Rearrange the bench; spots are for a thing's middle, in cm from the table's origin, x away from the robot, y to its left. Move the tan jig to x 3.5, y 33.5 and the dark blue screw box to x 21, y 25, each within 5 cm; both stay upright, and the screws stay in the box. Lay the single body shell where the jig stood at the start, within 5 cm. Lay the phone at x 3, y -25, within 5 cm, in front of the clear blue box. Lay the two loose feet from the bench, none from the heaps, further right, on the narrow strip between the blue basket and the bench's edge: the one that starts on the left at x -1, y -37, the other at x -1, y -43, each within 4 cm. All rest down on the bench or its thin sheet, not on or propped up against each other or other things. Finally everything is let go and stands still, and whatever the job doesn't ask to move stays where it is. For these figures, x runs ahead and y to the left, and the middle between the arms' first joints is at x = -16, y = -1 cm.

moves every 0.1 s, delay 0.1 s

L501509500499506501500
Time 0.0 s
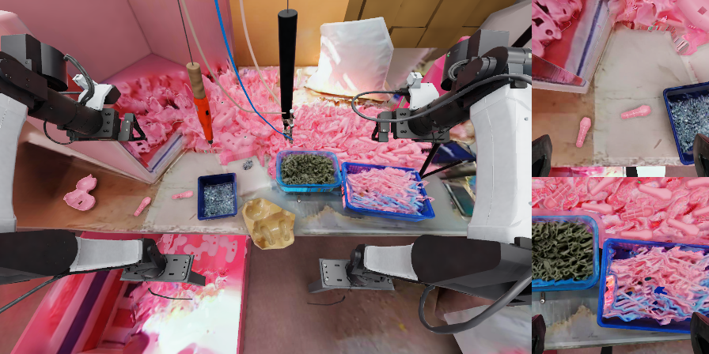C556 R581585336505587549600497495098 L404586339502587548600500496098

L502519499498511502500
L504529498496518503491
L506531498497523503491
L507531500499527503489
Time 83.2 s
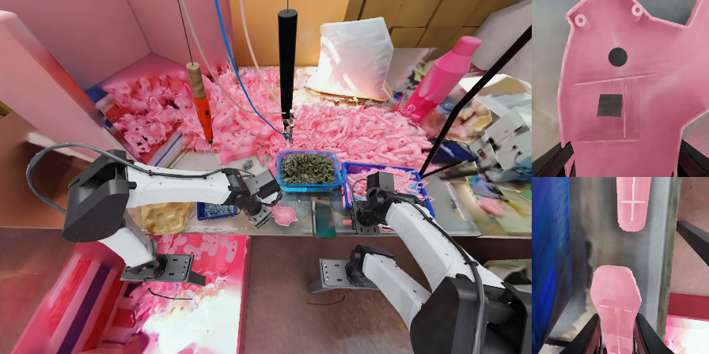C556 R577658304505598520498520402024 L493657310521597514561498421064

R500513494497501500500 L496516496
R500513495496501500500 L495515496
R500512495496501501500 L495514496
R500512494496501501500 L494514496
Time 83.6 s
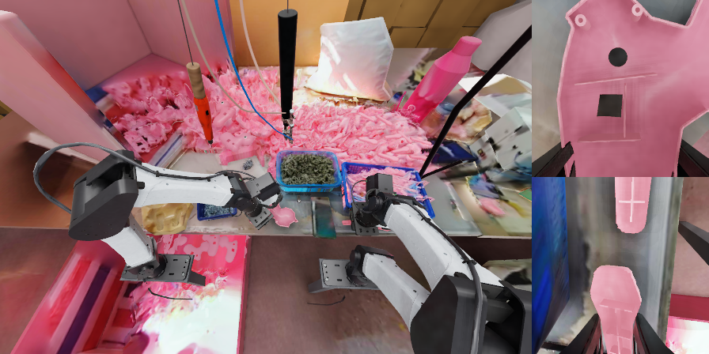C556 R577659305505598521498521402024 L494660310522597514561498421064

R500512494497501500500 L494513496
R499512493497500500500 L494511496
R499510493497500500500 L494509495
R500509494497501500500 L494508495
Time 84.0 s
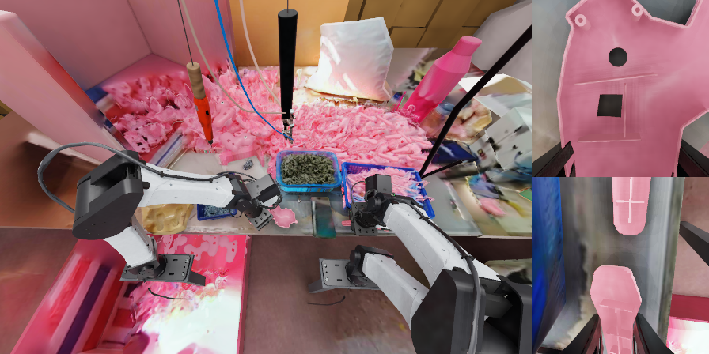C556 R577660304505598520498520402024 L494661310522597514561498421064

R500508494497501500500 L493508495
R500508494497501500500 L493508495
R500507494496501501500 L492508495500500503500
R500505496 L493506496
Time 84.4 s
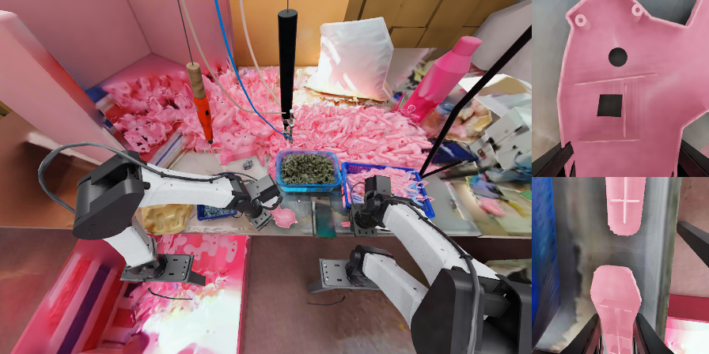C556 R576662303505598518497518402024 L493662310521597514561498421064

R500502498 L496503498
hold
hold
hold
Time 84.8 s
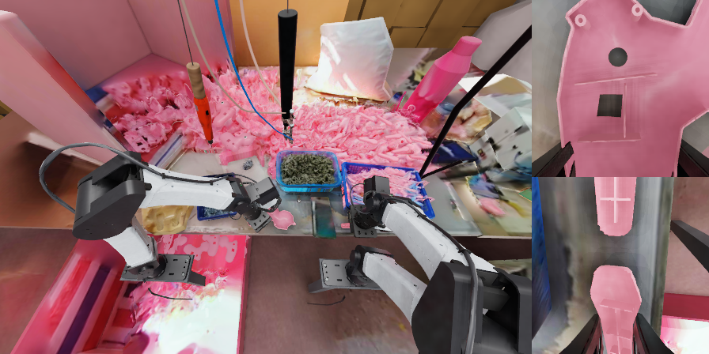C556 R576662303504598517497517401024 L492663309520597514561499421064

hold
R500500500500500500514 L500501499500500500519
R500500500500500500510 L500500500500500500519
R500500500500500500506 L500500500500500500512
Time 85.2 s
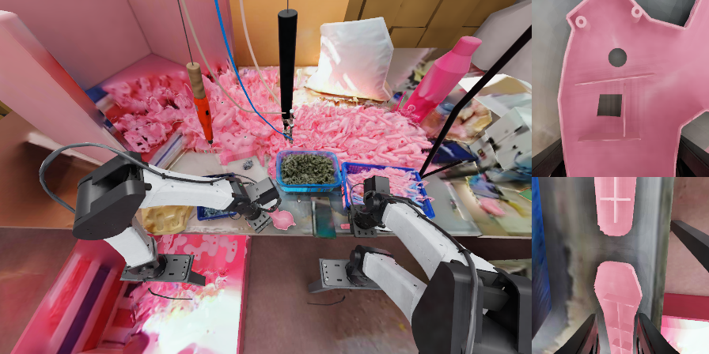C556 R576662303504598517497517401035 L492663309520597514561499421081

hold
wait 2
R500493500 L500489500
R500486500 L499478500
R500477500 L494463500501502502500
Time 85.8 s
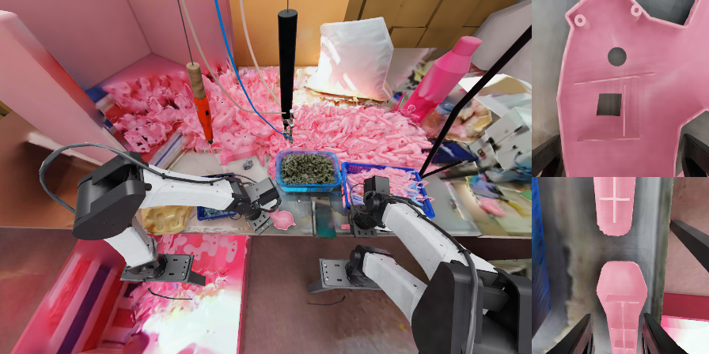C556 R576662302504599516497516401034 L491663309518597514561500421082

R501469502 L492447500503504502500
R500466501500500500505 L481447500507509504495
R500467498499500500505 L467456498509513508495
R499477495 L469474496507512509493
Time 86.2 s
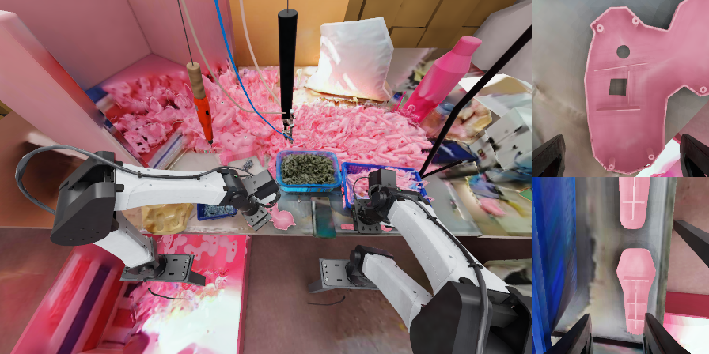C556 R577652304505598519497519402038 L489650309518597518557505418077

R499476494497500500514 L462484494507513513490
R499473494497500500514 L457488494507515515490
R499469497498500500523 L452485494509518515490
R500469498499500500516 L450480495510519515492
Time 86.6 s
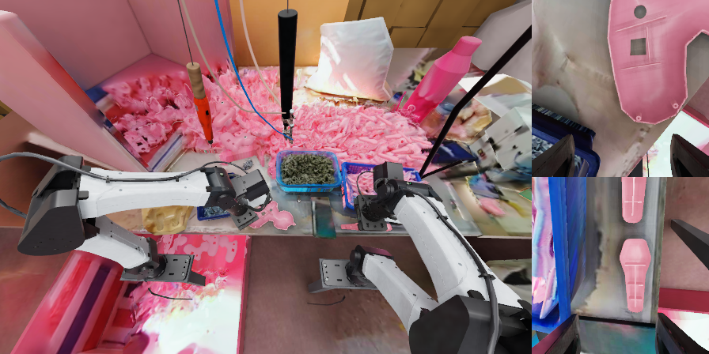C556 R577645304505598518497518402059 L477647307509597523545517412063

R500480496498500500508 L465483497508515511495
R499484495498500500516 L468486497508514511491
R499486495498499500515 L469489497507513511492
R499484497499499500508 L468489497507513510500
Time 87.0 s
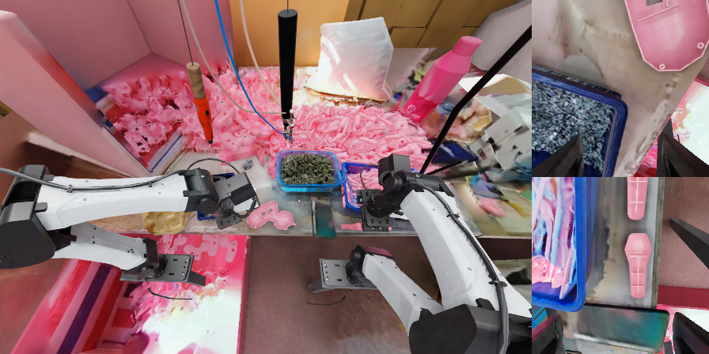C556 R576640303505598517497517402082 L467643306503595530531527409052

R500487499 L476489498505509507500
R500489499500500500516 L480490499505508507495
R500490499500499500516 L482492499504508507495
R500489500500499500508 L481493498504508506495
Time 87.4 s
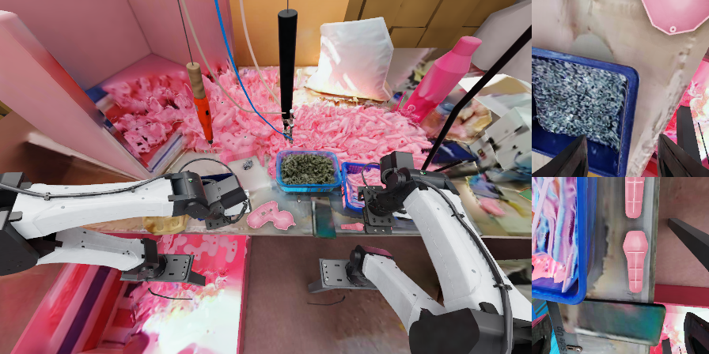C556 R576638303504599516497516401097 L462641306499594534522533408047

R500489501 L482492498503507505500
R500490501 L484492498503506505500
R500491501 L486492498503505505500
R500491501 L486494498503505505500
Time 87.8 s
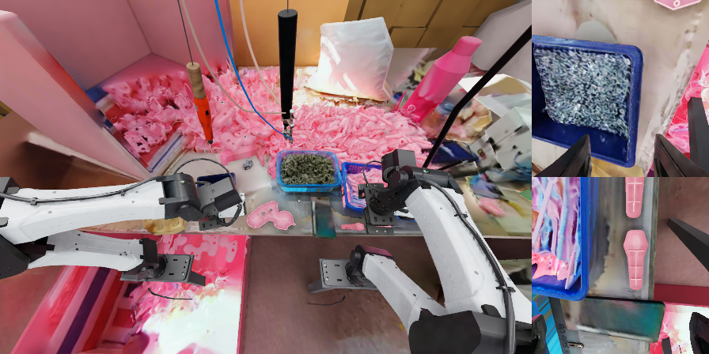C556 R576636303505598517497517401097 L458640306497593537516537408045

R500491501 L485493498503505504500
R500492501 L488494499502504503500
R500494501 L491494499501503502500
R500494501 L494496499
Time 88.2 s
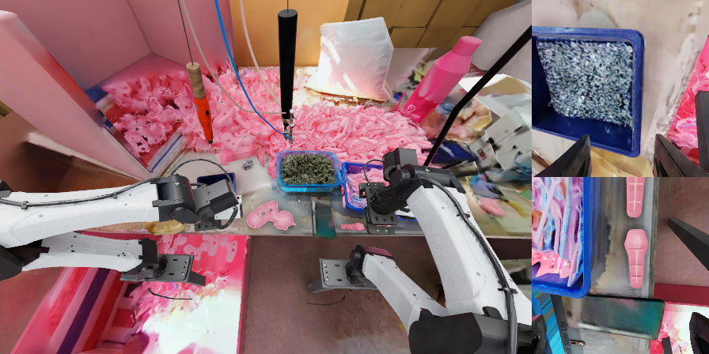C556 R576635303505598517497517402097 L456639306497592539512539409045

R500494501 L494496499
R500495501 L495496499
R500498500 L495496499
L496497500
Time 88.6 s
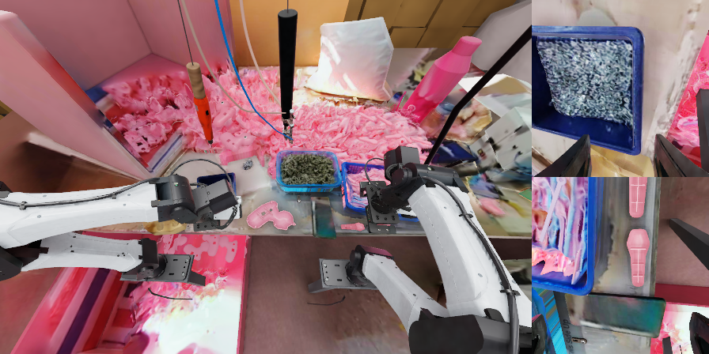C556 R577634303505598518497518402097 L455639305496592539511539408045

L497498500
hold
hold
hold
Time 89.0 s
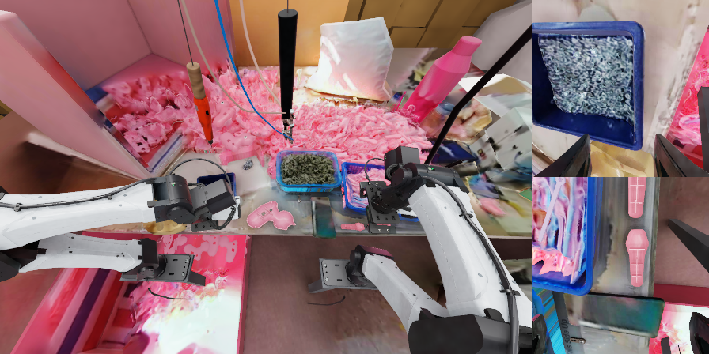C556 R577634303505598517498517402097 L454639305496592539510539408045

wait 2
L500510500506499501500
L500521499512498501500
L501528499517498501500
L505528502520496499500
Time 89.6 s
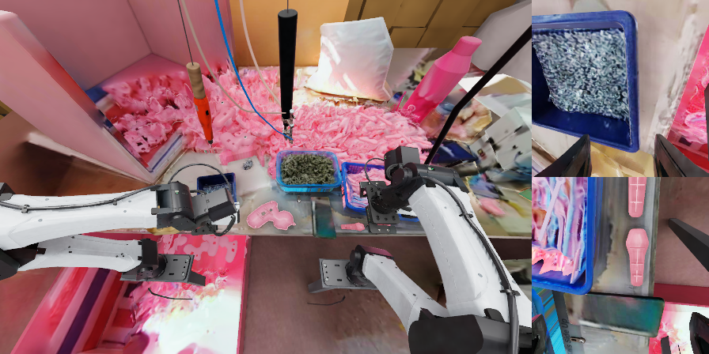C556 R576634303504598517498517402097 L452645303492589545505546411045

L508525511516494496500
L508523518511494495500
L508516519507495494500
L508512517505497494500
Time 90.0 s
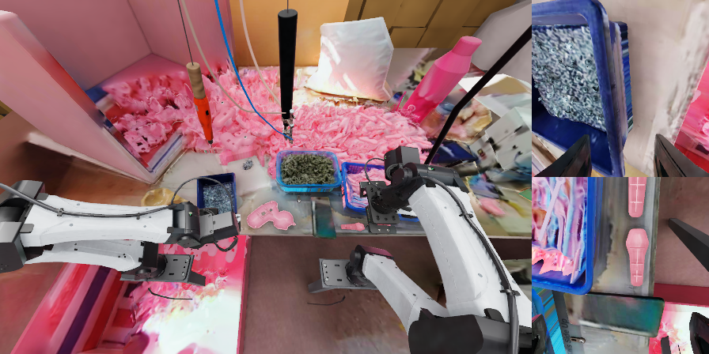C556 R576634303504598517498517402097 L451653305490583555508555417045

L508509512504499496500
L507508509503499497500
L505507507
L504505507
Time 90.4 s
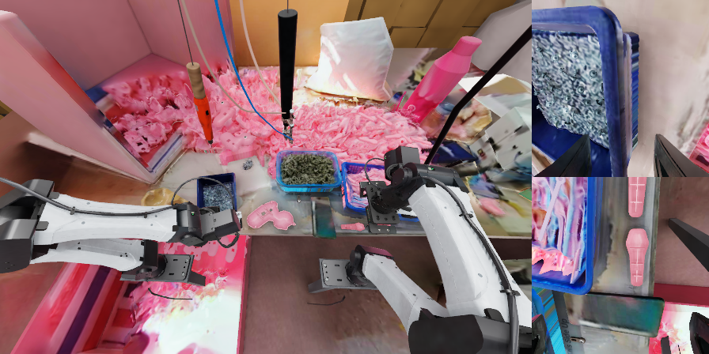C556 R576634303504598517498517402097 L453656307493582556510557418045

L502504506
L502503504
L501503503
L501502503
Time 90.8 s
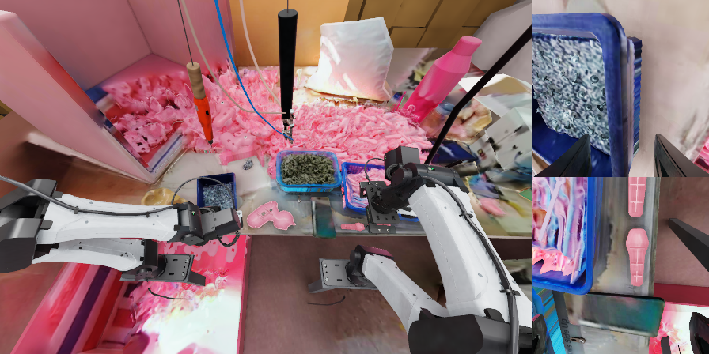C556 R576634303504598517498517402097 L453656308493582557510557419045

L500503503500500501460
L500502502500500501460
L501501501500500500478
L501501498499501501491
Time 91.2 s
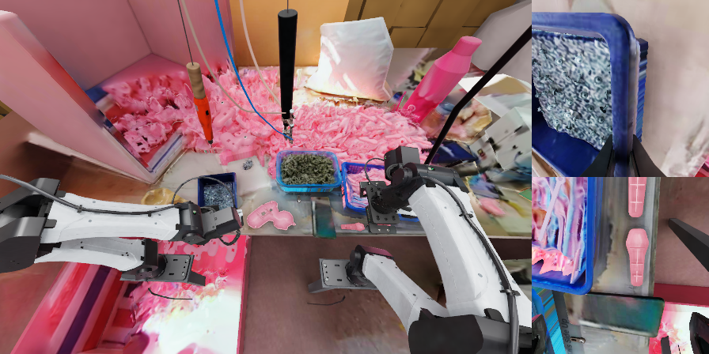C556 R576634303504598517498517402097 L453656309493581558512558420010

L501501498499501501491
L501502498499501501491
L501491497503501501491
L500480495507501502491
L500470491507501502491
